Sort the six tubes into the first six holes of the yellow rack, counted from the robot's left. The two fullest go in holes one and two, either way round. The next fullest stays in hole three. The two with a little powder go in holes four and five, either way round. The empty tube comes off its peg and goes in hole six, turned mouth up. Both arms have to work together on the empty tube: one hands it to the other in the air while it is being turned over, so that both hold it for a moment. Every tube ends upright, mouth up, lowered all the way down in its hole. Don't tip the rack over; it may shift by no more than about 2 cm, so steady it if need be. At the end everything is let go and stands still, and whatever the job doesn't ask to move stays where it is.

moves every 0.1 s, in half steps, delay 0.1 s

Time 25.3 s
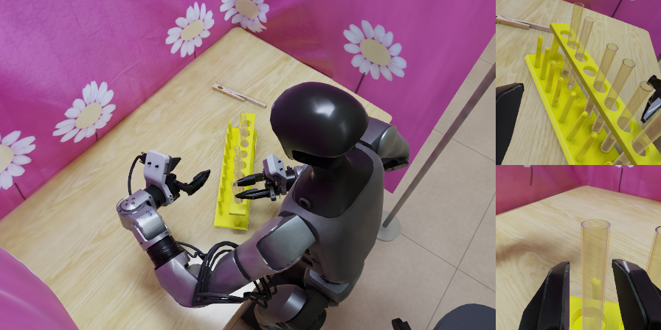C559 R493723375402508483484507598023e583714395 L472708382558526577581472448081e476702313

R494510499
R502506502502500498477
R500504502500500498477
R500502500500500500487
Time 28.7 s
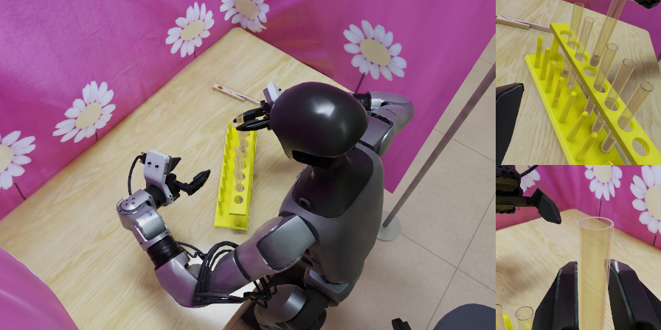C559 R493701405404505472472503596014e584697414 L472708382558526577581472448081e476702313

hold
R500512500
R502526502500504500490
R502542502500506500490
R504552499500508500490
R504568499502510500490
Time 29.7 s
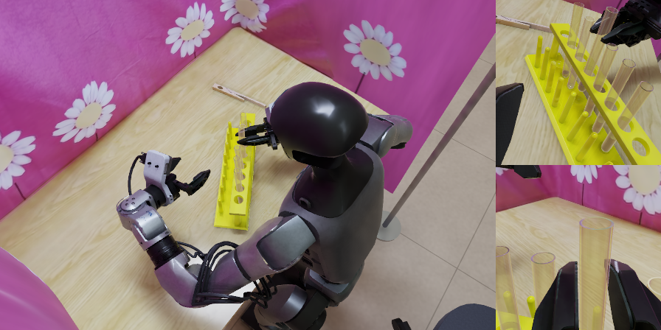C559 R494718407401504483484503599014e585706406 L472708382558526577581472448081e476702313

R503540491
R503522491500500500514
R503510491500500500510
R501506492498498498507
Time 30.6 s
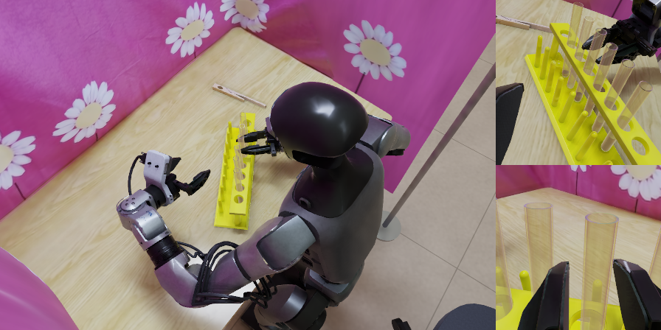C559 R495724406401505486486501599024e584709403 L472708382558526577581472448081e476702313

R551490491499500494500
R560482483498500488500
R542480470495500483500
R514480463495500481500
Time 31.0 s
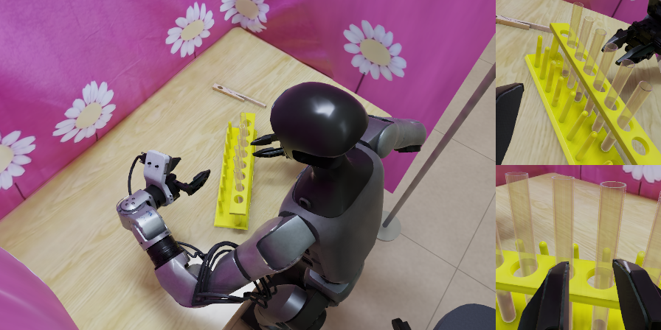C559 R504725404402513485486504599024e592703402 L472708382558526577581472448081e476702313

R499486472496500489500
R499494484497500494500
hold
hold
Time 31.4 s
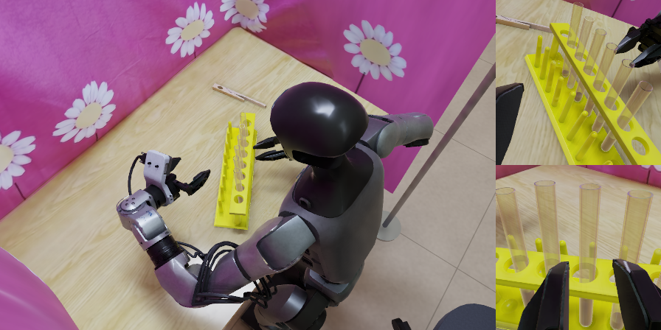C559 R505723401403519485486506599024e594699403 L472708382558526577581472448081e476702313

hold
R485500495497506507500
R470502493498514513500
R452508492502514512500
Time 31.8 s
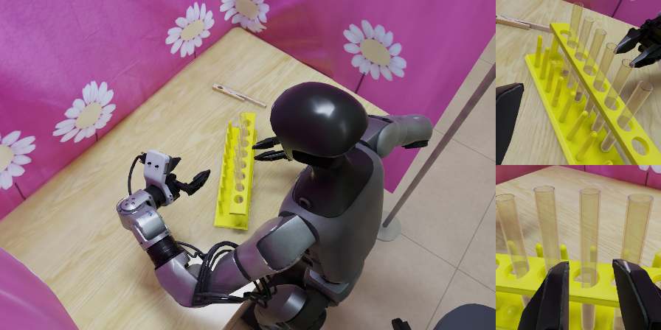C559 R503722400402516488489508599024e593701402 L472708382558526577581472448081e476702313

R446516491503512508500
R448518491504506501500
R458518491
R479514498
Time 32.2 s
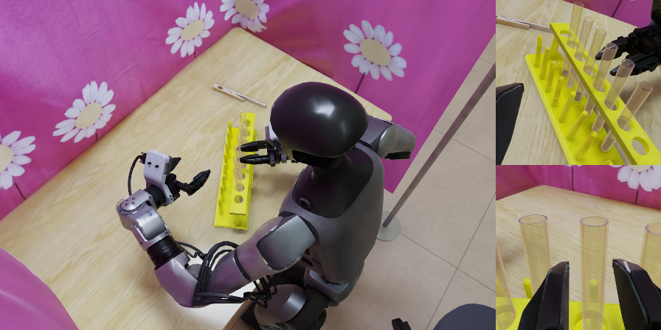C559 R495723399401509494495507600024e587709400 L472708382558526577581472448081e476702313

R496510499
R502506502502498498476
R502504500502498500476
R500504500500500500487
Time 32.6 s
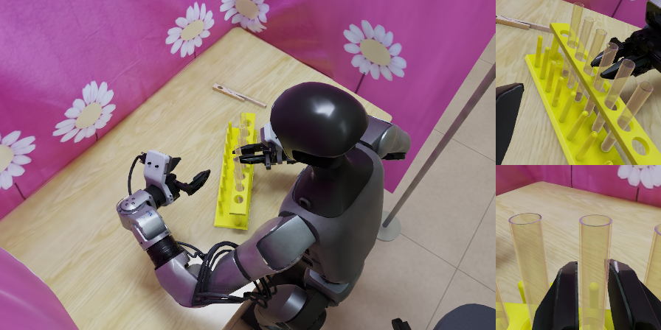C559 R492724399401511494495506600014e584710400 L472708382558526577581472448081e476702313

R500502500500500500487
R500502500500500500487
R504484497505496503490
R505466495508494509490
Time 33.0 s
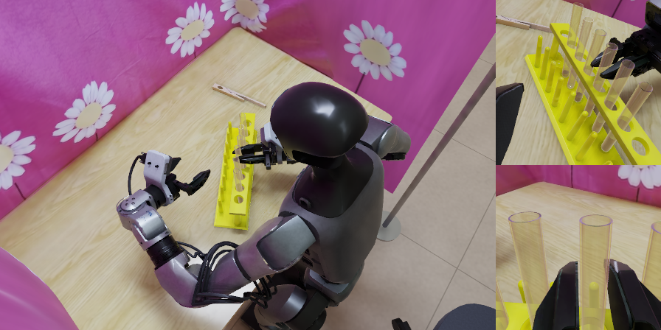C559 R492724399401511494495506600014e584710401 L472708382558526577581472448081e476702313

R505430491506482511490
R500404490502474512490
R498388490497464509490
R494384491495460507490
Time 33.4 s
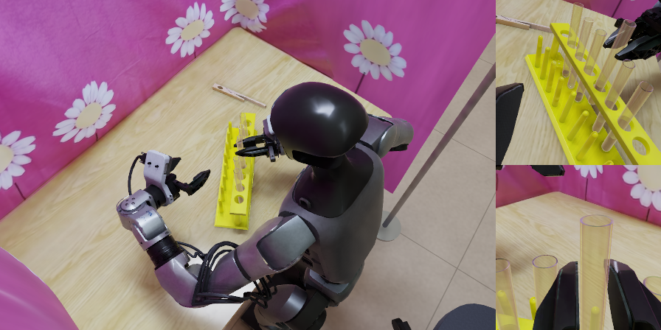C559 R493714398402507483483501599014e585705406 L472708382558526577581472448081e476702313

R519402478494464503490
R544422464494468501490
R541456422492464503490
R520472393495456507490
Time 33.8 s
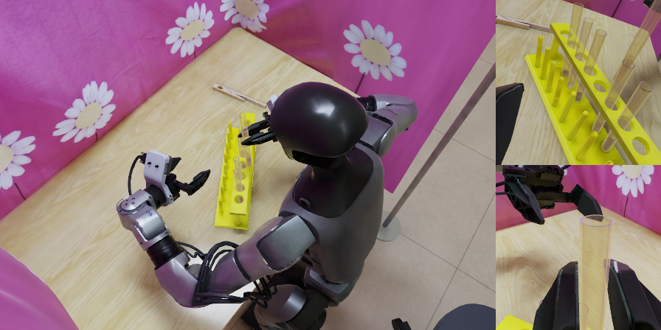C559 R496701395407507464465504593014e586697413 L472708382558526577581472448081e476702313

R490496386495456507490e441530521
R474518397500460500490e421538522
R464526433499476496490
R460534466499492492490
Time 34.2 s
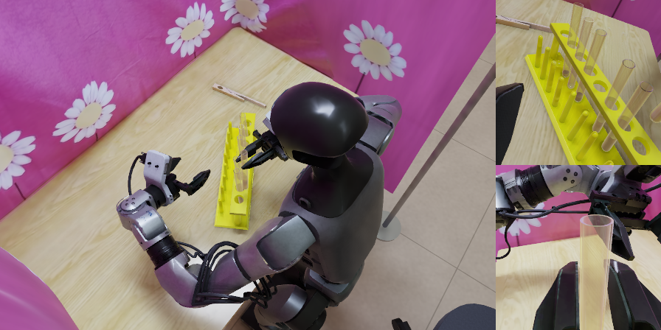C559 R495697375421501439439503579014e577700416 L472708382558526577581472448081e476702313

R474526490501500494490
R486514498
R496504503
R496500503
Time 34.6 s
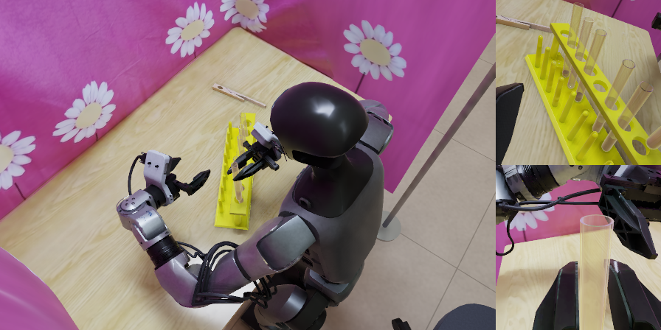C559 R492701371422504437437506578014e571704416 L472708382558526577581472448081e476702313

R496498503
R496496503
R496496503
R498498502
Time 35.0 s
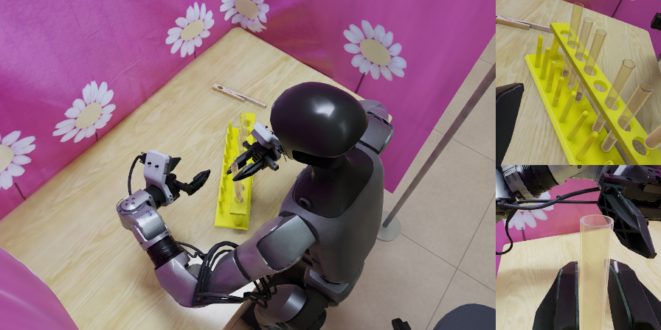C559 R491701371422504437438505578014e571704416 L472708382558526577581472448081e476702313

hold
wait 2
R500512502500508500490
R503526504502516500490
R503540504504526499490
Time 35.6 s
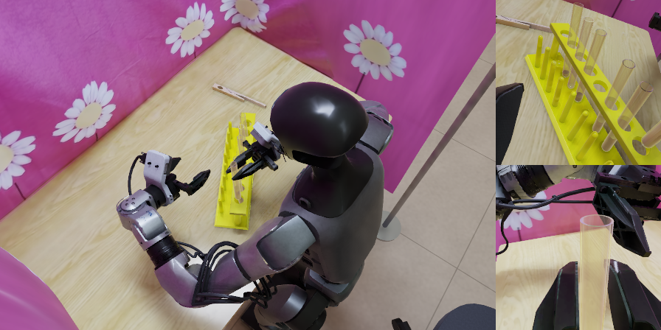C559 R491702372420504440440505580014e572705415 L472708382558526577581472448081e476702313

R504546499504530501490
R504558497505540503490
R504570499505550503490
R504572501506550501490
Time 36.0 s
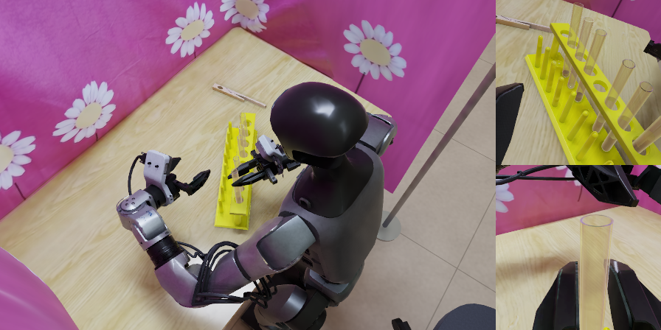C559 R491710374410505456456505590014e577709409 L472708382558526577581472448081e476702313

R506566497506546501490
R507550493506526501490
R507536491502510502490
R507518491500498500514
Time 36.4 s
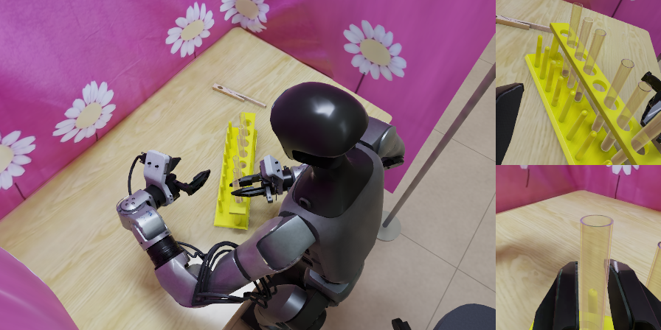C559 R492722375401506485485501599014e581714397 L472708382558526577581472448081e476702313

R505510491498498498510
R506508489499498496507
R504504489
R504502489
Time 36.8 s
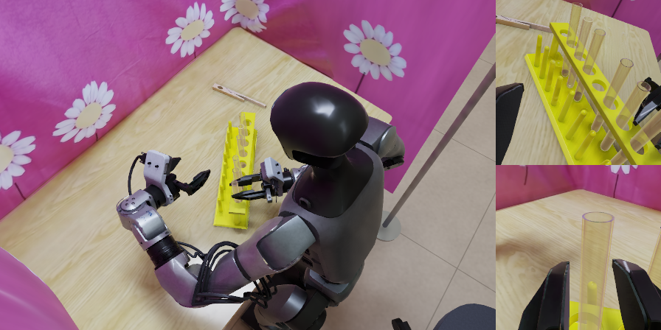C559 R492724375401505485485500599024e581714396 L472708382558526577581472448081e476702313

R504500487
R521498492498494500500
R536496498498490500500
R554490521498486502500
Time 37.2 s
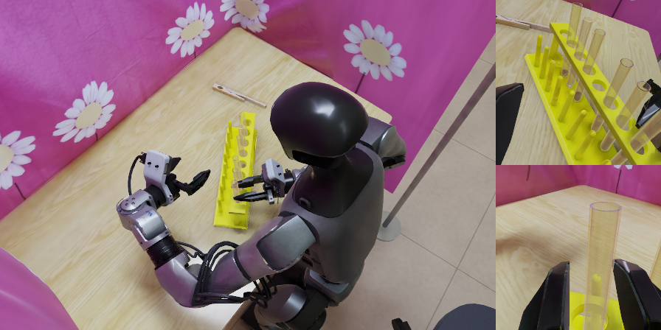C559 R494725374402507483483501599024e583713397 L472708382558526577581472448081e476702313

R561486544496484501500
R545484582494490499500
R523482606493498497500
R510486626493504495500
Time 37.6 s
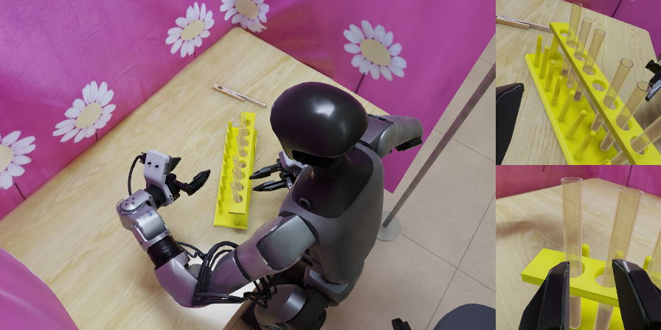C559 R504724383404509474474502597024e590703404 L472708382558526577581472448081e476702313

R509488630495506495500
R507488633495506495500
R507488635495506495500
R509488634497506494500
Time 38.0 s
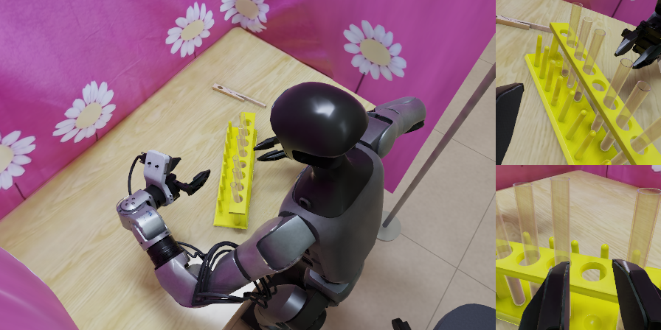C559 R506724403404513474474506596024e589695411 L472708382558526577581472448081e476702313

R509488632497508496500
R507488608500508498500
R505490586500508498500e483488517
R505492554e488488514
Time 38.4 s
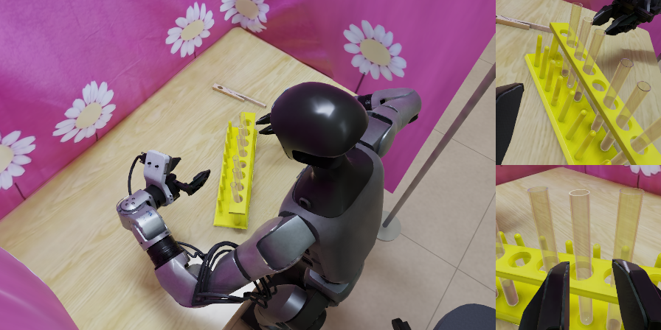C559 R507723420405515474476509596024e587692415 L472708382558526577581472448081e476702313

R502492534
R501492520
R499490518
R499490518
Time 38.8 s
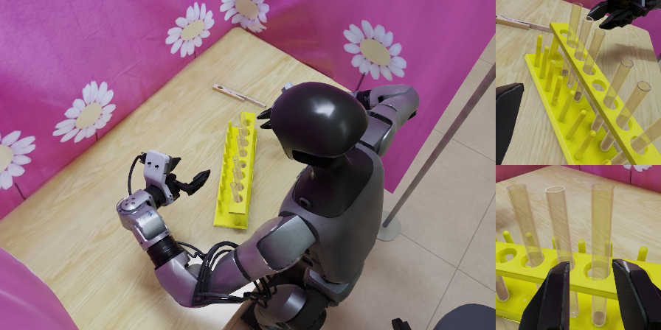C559 R508723424405516475476511597024e586691416 L472708382558526577581472448081e476702313

R499490518
R499490516
R498492511
R499496504
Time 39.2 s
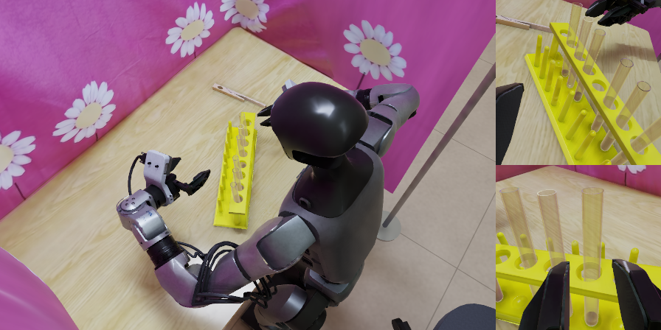C559 R508723426404516476478510597024e586691416 L472708382558526577581472448081e476702313

hold
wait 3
R483504497502498500505
R468506491502498500505
R451516486503500495500
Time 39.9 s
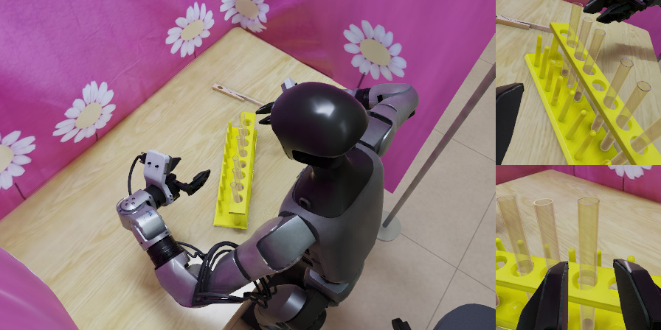C559 R506721426404515476477508597026e585691417 L472708382558526577581472448081e476702313

R446524481501500494500
R448522479
R456520481
R480516491501500496493
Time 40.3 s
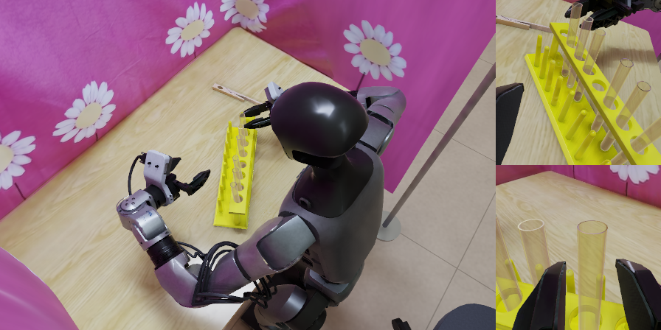C559 R496723424404515476477508597028e579695418 L472708382558526577581472448081e476702313

R495512493501500496493
R503508495500498498475
R501504496500498498479
R501504496500498498487
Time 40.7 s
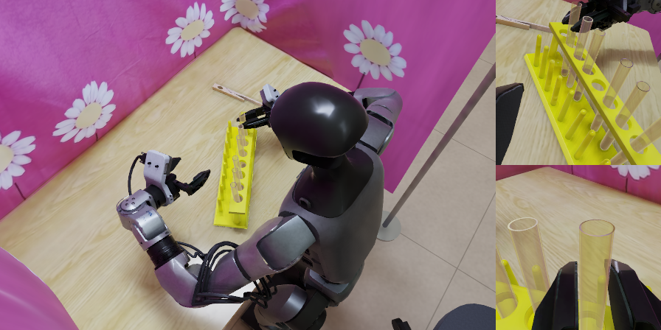C559 R495724423404517477478508597014e578696418 L472708382558526577581472448081e476702313

R501504496500498498487
R501504496500498498487
R503486493502498502490
R505468491507498503490
R500434490507496507490
R495408493505494507490
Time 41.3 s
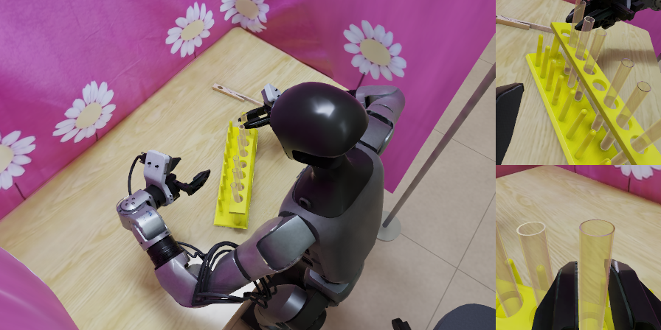C559 R496722422405518476476505597014e579693419 L472708382558526577581472448081e476702313

R493392493499492506490
R491386495497492505490
R513402480495492505490
R539420465495494505490
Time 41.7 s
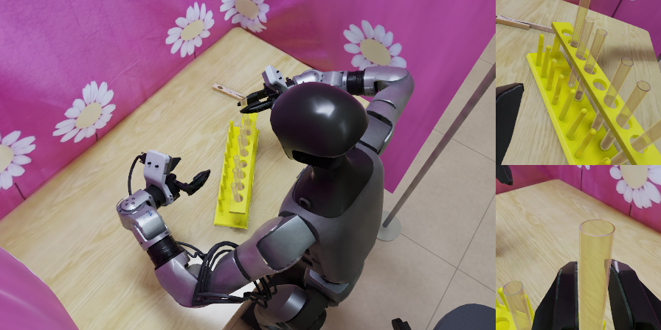C559 R496705422406518472472502596014e582682421 L472708382558526577581472448081e476702313

R531450423497492507490
R505460391498490514490
R476480386498490514490
R466502398499492506490
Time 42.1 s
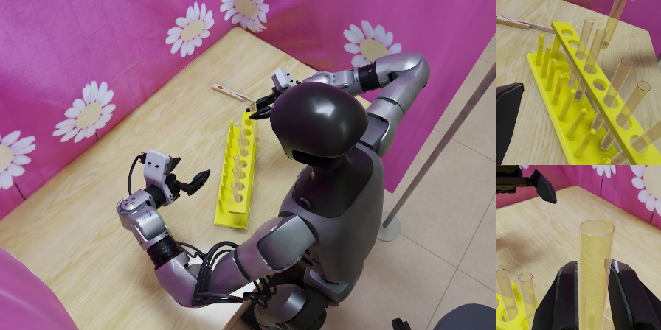C559 R501699412407518469469505595014e585670419 L472708382558526577581472448081e476702313

R460520434
R463532462501498494490
R478528488501500494490
R491518497
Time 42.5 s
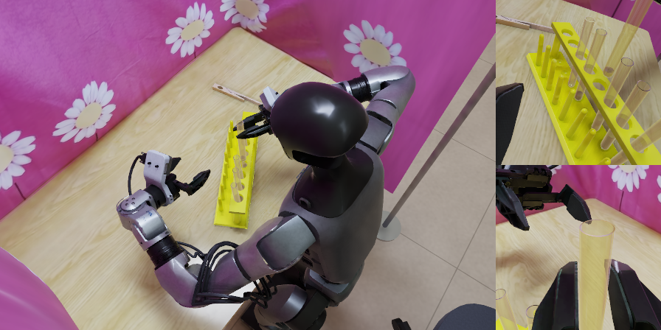C559 R493699397407513465465504594014e581682421 L472708382558526577581472448081e476702313

R501512504
hold
hold
hold
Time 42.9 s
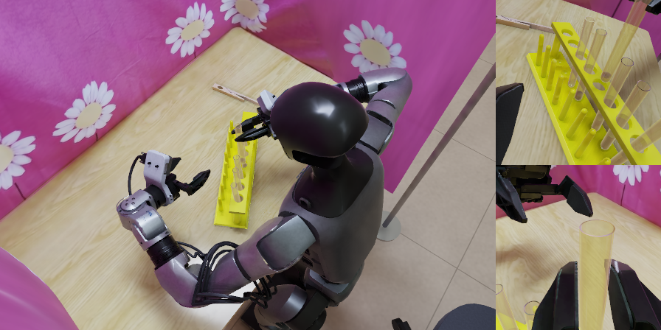C559 R493701397408515465465504594014e580684421 L472708382558526577581472448081e476702313

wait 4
R502506502502502502490
R505516505502506502490
R505526505502508502490
R502532502502510500490
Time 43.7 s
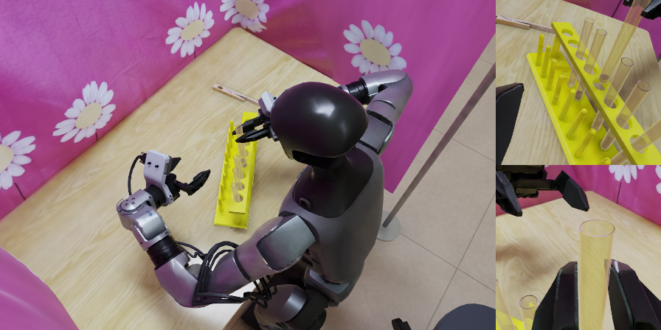C559 R493703398407515467468503595014e581686421 L472708382558526577581472448081e476702313

R502542500502512500490
R502552500502516500490
R504562501502518500490
R504568501504520499490
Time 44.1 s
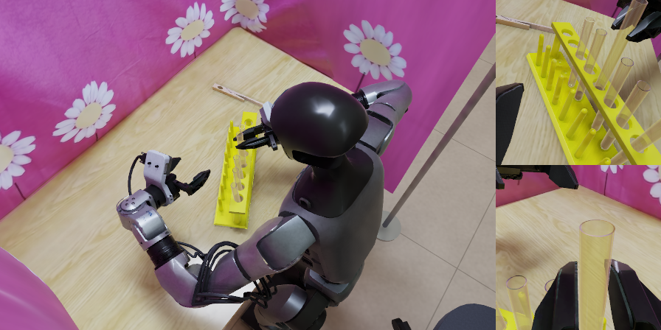C559 R493711398404515476476504597014e582692418 L472708382558526577581472448081e476702313

R504564501504518499490
R504554499504514499490
R506540497504506499490
R503530495
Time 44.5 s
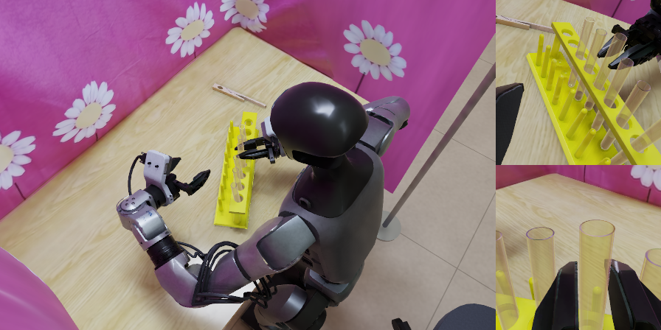C559 R494722399402516487487502599014e582699414 L472708382558526577581472448081e476702313

R503516495500500500514
R503508495500498500510
R503504495500498500507
R501500494
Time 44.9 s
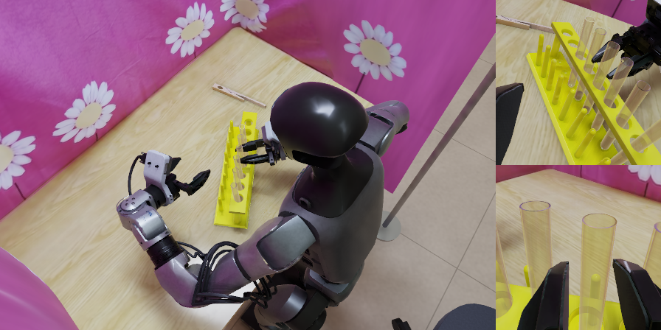C559 R494724400402515488488501599024e582701412 L472708382558526577581472448081e476702313

R501500494
R501500492
R517496495
R533494500
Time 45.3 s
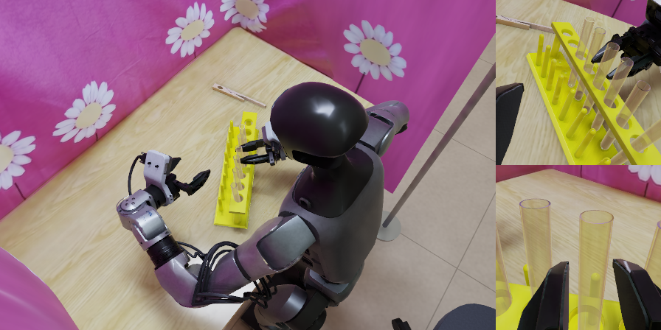C559 R495725399402516488488501599024e583700412 L472708382558526577581472448081e476702313

R562482505500496502500
R579472511501492504500
R570468508501486504540
R548462506499484508540
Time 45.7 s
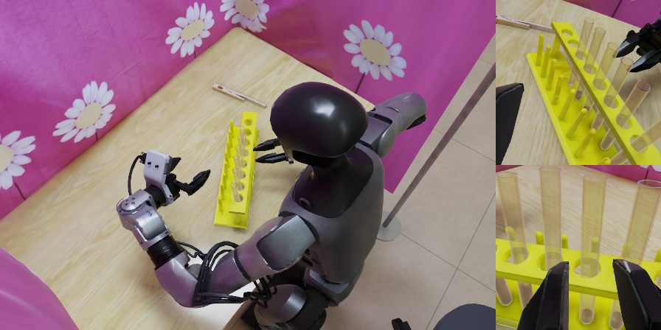C559 R507724400403519485485501599031e590692412 L472708382558526577581472448081e476702313

R521474506497490507532
R507488507498498502513
R499496504
hold
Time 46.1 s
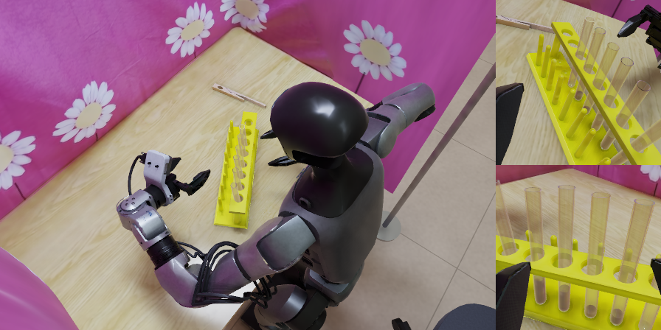C559 R511720400403515479479501598069e592686413 L472708382558526577581472448081e476702313

hold
hold
hold
hold
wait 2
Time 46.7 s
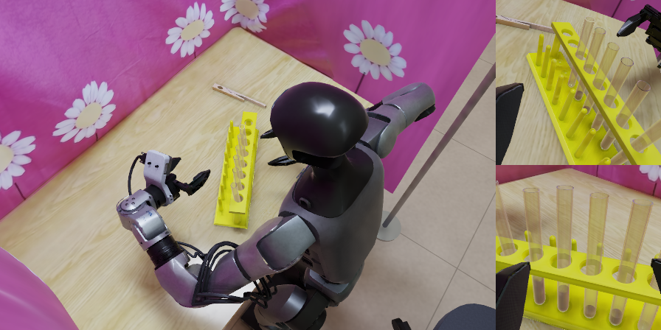C559 R511720401403515479479501598070e592686413 L472708382558526577581472448081e476702313

hold
hold
hold
hold
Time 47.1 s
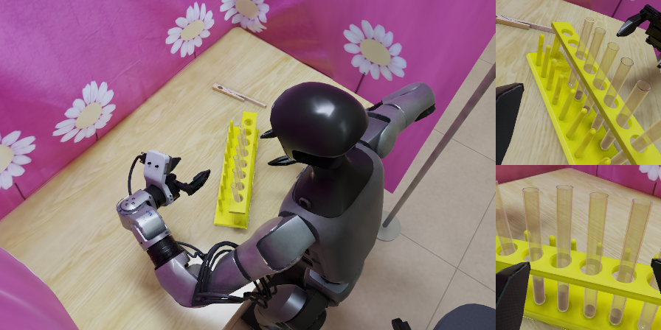C559 R511720401403515479479501598070e592686413 L472708382558526577581472448081e476702313

hold
hold
hold
hold
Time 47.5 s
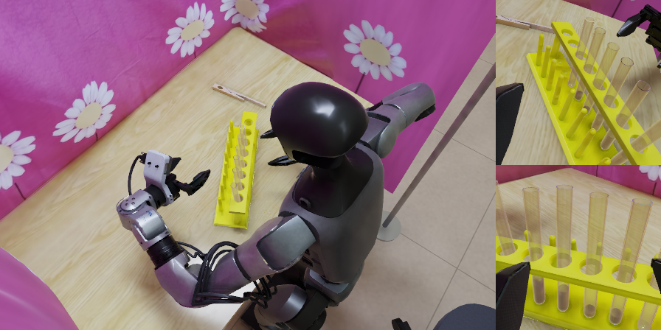C559 R511720401403515479479501598070e592686413 L472708382558526577581472448081e476702313

done
